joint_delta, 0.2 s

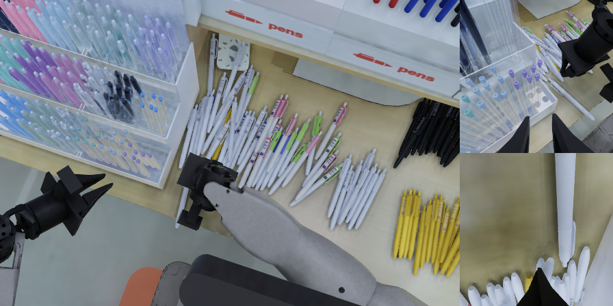R joints -23 -14 69 105 77 14 83, 360 179 28, 27 21 -94, 3 97 22, 0. L joints -55 13 36 -139 12 21 52, 255 328 182, 72 -49 -50, -57 -82 0, 20. Camera 154 53 1193, 22 7 -97, 32 -95 0

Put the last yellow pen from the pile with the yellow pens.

R478491487514473512508511 L500500500500500500500501
